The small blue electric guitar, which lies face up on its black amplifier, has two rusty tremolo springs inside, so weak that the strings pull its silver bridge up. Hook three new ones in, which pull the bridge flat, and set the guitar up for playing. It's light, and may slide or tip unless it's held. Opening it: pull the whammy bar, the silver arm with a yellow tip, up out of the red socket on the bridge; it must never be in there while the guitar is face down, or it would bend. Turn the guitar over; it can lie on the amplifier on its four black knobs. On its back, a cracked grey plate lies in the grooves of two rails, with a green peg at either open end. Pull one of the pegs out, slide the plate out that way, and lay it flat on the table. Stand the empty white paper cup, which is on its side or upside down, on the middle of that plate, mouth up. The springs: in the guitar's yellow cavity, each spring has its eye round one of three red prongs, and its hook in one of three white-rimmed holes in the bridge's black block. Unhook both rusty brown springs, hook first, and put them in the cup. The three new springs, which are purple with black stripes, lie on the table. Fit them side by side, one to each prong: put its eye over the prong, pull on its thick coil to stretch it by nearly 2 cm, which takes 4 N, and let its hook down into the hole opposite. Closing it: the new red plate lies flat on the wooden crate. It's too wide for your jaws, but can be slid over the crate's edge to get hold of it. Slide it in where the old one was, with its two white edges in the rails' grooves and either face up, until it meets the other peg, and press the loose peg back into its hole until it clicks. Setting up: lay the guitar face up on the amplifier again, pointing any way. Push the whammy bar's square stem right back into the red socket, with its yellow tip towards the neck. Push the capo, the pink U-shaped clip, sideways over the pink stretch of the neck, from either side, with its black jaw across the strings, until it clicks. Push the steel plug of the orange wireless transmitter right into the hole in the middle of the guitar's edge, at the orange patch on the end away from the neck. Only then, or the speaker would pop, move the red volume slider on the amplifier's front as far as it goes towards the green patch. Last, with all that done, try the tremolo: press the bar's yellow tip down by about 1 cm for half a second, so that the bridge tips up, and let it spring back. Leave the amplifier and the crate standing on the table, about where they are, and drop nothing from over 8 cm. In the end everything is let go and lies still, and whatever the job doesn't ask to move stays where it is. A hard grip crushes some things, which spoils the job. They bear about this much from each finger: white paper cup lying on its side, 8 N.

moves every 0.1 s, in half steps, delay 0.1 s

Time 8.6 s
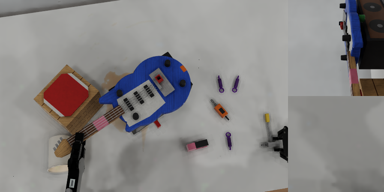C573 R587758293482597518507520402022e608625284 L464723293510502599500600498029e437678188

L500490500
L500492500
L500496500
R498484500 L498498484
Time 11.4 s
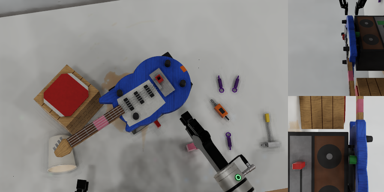C573 R523723304444501583500400501023e596677244 L467721268510501600500600499029e442672175

R498502504500500500511
R495502506500500500511
R493502509500500502506
R491500511
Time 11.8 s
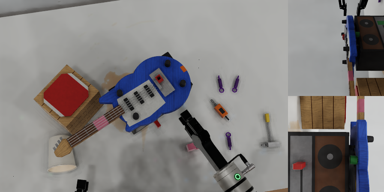C573 R523723305444501583500400501033e595677245 L467721268510501600500600499029e442672175

R491500513
R490502515
R484502523
R477500530
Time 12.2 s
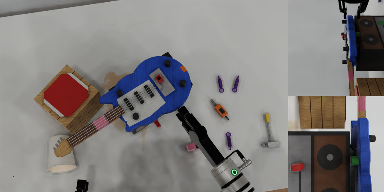C573 R521723308444501583500400501033e594678247 L467721268510501600500600499029e442672175

R479498528
R484498521
R491500511
R496500504
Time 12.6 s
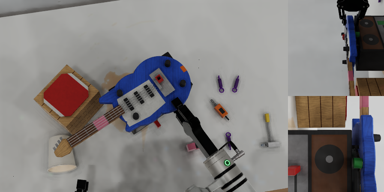C573 R518723312444500583500400501033e592678249 L467721268510501600500600499029e442672175

hold
hold
R500500502502500500467
R500500502502500500467
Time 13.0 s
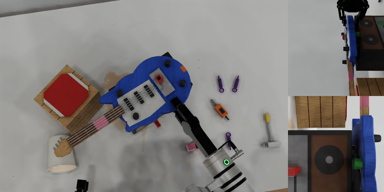C573 R518723312444500583500400501027e592678249 L467721268510501600500600499029e442672175

R500498500502500500480
R500502500500500500483
R500502500500500500483
R500502500500500500483
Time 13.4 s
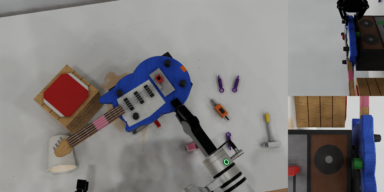C573 R518723313444500583500400500018e592678249 L467721268510501600500600499029e442672175

R500488500
R500474500
R498462500488500517490
R498454502478502536490
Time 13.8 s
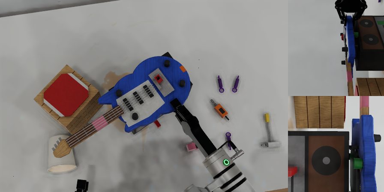C573 R517721312444501583502400503018e594677250 L467721268510501600500600499029e442672175

R494450499464502561490
R490450499450502580490
R488448499445500585490
R490450499445500585490
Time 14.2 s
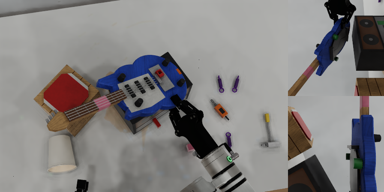C573 R515713312444502583548419533018e597675252 L467721268510501600500600499029e442672175

R490462497447502585490
R488470497445502587490
R486480497445502585490
R486486497447502585490
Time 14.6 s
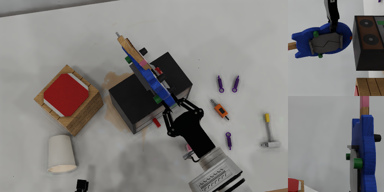C573 R513708311444502583582484555018e598673254 L467721268510501600500600499029e442672175

R486496497445502587490
R484500496445500585490
R486510497447500585490
R486518499447502585490
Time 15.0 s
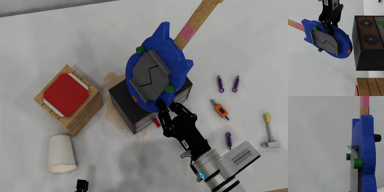C573 R510709310444502583567560543018e595675255 L467721268510501600500600499029e442672175

R484522496450502582490
R484522496450500582490
R486522497462500565490
R488522497473500548490
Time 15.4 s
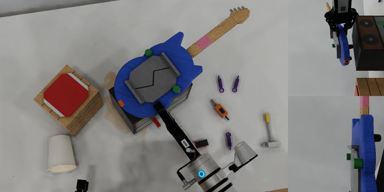C573 R508716309444502583516598509018e590678254 L467721268510501600500600499029e442672175

R492516497488500525490
R496512500
hold
R500494500
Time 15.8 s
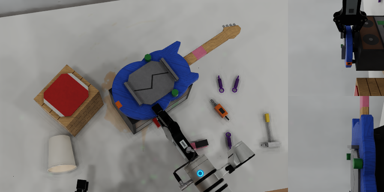C573 R507721309444502583502600499018e586680252 L467721268510501600500600499029e442672175

R500490498
R500490500
R500490500
R500490500
R500494500
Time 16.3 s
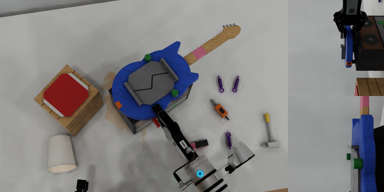C573 R507721309444501583501600499018e585680252 L467721268510501600500600499029e442672175

hold
hold
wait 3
R500504500500502502490
R498508500
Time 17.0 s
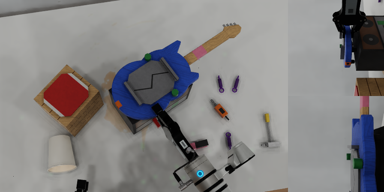C573 R507720309444500583501600500018e585680252 L467721268510501600500600499029e442672175

R496510498
R496508498502502502490
R498506500
hold
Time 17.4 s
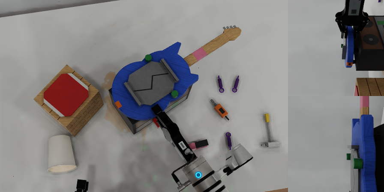C573 R506722309445499584499600501018e583681251 L467721268510501600500600499029e442672175

hold
hold
hold
L513496513499506506495
L526492525499512514495
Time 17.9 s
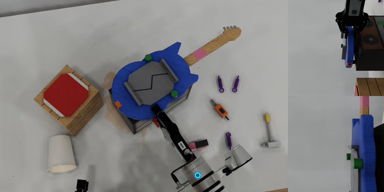C573 R506722309445498584499600501018e582682250 L467721268510501599499600499029e441672175

L550482547497526528500
L570476567496536538500
L577468574500542544500
L579470572501546550500
